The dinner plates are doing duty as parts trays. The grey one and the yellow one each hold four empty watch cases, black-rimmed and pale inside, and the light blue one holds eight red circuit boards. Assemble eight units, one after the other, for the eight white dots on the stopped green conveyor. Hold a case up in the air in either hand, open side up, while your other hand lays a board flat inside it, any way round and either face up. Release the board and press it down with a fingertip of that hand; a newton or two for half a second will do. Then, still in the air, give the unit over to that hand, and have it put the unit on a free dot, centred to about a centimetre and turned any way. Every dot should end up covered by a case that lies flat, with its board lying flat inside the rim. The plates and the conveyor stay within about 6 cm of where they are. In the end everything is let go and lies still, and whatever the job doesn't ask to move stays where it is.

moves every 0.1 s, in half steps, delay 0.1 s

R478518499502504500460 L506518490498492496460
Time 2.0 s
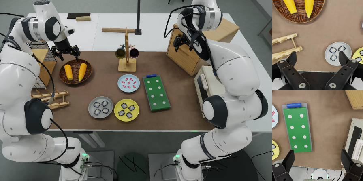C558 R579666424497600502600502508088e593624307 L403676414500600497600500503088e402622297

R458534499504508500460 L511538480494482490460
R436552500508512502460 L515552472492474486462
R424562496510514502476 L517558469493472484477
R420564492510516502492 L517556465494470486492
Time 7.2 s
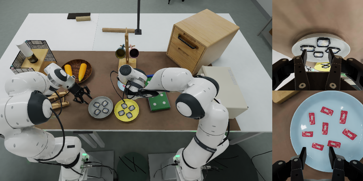C558 R485748421493592538586525456047e569637326 L421746379557577471545501589049e399623304

R492498514 L504500504
R494498512 L504500504
R494498512 L504500504
R496498510 L504500502
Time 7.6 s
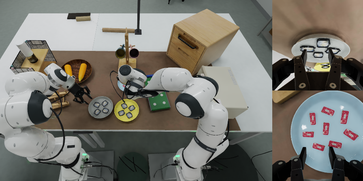C558 R484748422493592539586525456047e568637327 L421746380557577471544501590049e399623304

R496500506
R498500504
hold
hold
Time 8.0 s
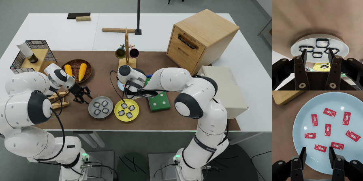C558 R484748423493592540586526456047e568637327 L421746380558577472543501590049e399623304

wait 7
L522510499
L540522499
L542522497
L540530497
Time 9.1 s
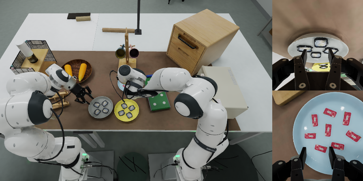C558 R484748423493592540586526456047e568638327 L425747380558577473543500590049e399623304

L532534499
L524532501
L516526502
L508518504
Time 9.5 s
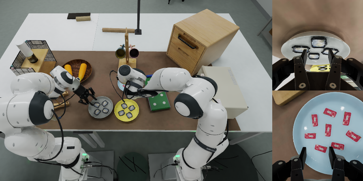C558 R484748423493592540586526456047e568638327 L429751379558577473543500590049e400623305

L504512504
L502508504
L502508504
L502508506
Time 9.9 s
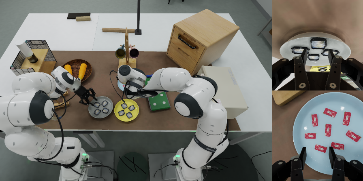C558 R484748423493592540586526456047e568638327 L430752379558577473542500591049e400623306

L502514506
L500518506
L498514506
L498514506
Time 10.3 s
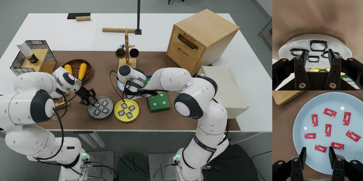C558 R484748423493592540586526456047e568638327 L430754379557577472542501591049e401624307

L498514506
L498508506
L498508506
L498506506
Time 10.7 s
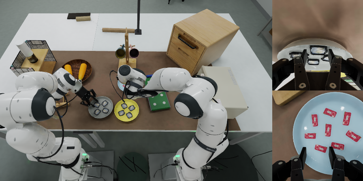C558 R484748423493592540586526456047e568638327 L430756379557577472542502591049e400624309

L498506506
L498506506
L498506506
L498508506
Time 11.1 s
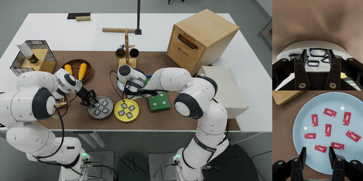C558 R484748423493592540586526456047e568638327 L430757379557577472542502591049e400624310

L498504506
L498504506
L498504506
L498504506
L498504506
L496504506
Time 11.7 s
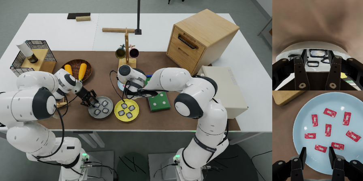C558 R484748423493592540586526456047e568638327 L431758379558577472542501591049e400624310

L496504506
L496502504
L496502504
L496502502
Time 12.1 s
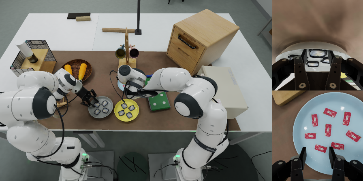C558 R484748423493592540586526456047e568637327 L431758380558577472543500590049e400624311

L496502500
hold
hold
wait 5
R513504518486500498478 L498500498500500498460
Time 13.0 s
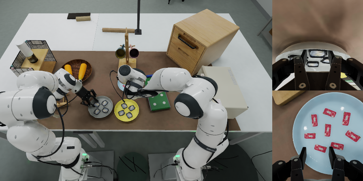C558 R484748423493592540586526456047e568638327 L430758380558577472543500590049e400625311

R527508537470500493478 L498496498500500498460
R538510555456498491479 L498496496500500498460
R534514571450498490500 L500500492498502500463
R522532567446498492500 L500492492498502500463
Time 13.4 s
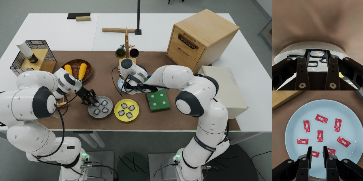C558 R491747426497596528586517453025e569639330 L430758381558577473543499590037e400625311

R510550558444498494500 L500486492498502500463
R495562538456498499500 L502474492
R483566521470498501500 L502462492
R476552509482498501500 L508442492498494500490
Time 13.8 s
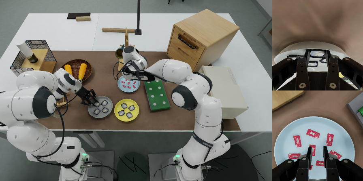C558 R497751433501600507587502450025e569647340 L430757381558577473543499590037e400624311

R476532501488498502500 L514424492498488500490
R480514499490498502500 L536406493498480500490
R484504502492498502500 L554394496500472500490
R486504502492498502500 L550414490500478500490
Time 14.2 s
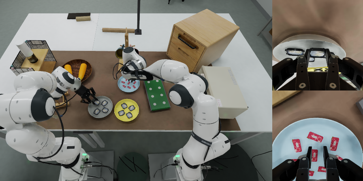C558 R496756434501600503587501451025e568652344 L432750384560577477536500593037e401623306

R488506500492500502500 L563422482500476500490
R488508502 L575430480498474500490
R492508504 L563446480498478500490
R494506504 L570450486500476502490
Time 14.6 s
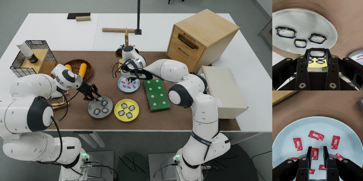C558 R495756433500600500587500451025e567653345 L439742385563576483527500596037e402622299

R496502502 L574454490502472502490
L564460488502476502490
R502502500 L564464486502478502490
R504504498 L558466486502478502490
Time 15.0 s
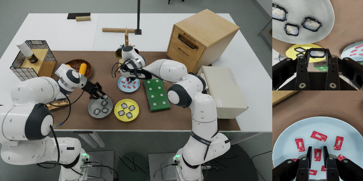C558 R494757434500600499587500451025e567655346 L449738386564576489516501599037e404622293

R504508498 L554468488502478500490
R504508500 L540472485502484500490
R504510500 L534474485500486500490
R504510500 L530476485500486502490
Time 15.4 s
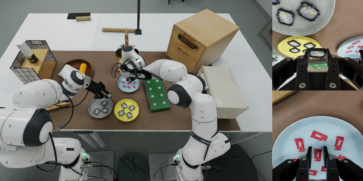C558 R494758434500600499587500451025e566655346 L456736387565576495508500600037e405622290

R504510502 L530478487502488502490
R504510502 L530478485502488502490
R504508502 L525478483502490500490
R504508504 L523478483502492500490
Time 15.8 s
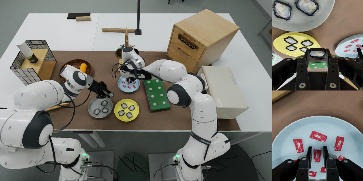C558 R494759433500600498587499451025e566655346 L459736388564576497504501600037e405622289

R504508504 L523480483502492500490
R504512504 L525480483502492500490
R504512504 L523480483502492500490
R504512504 L517480483500494500490
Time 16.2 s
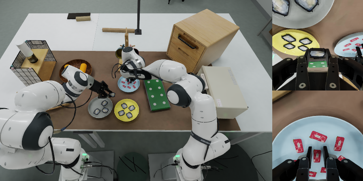C558 R494759433500600498587499451025e566655346 L462735388565576499501500600037e406622289

R504512504 L511482480
R504512504 L509482482
R504512504 L509482482
R504512504 L509482482
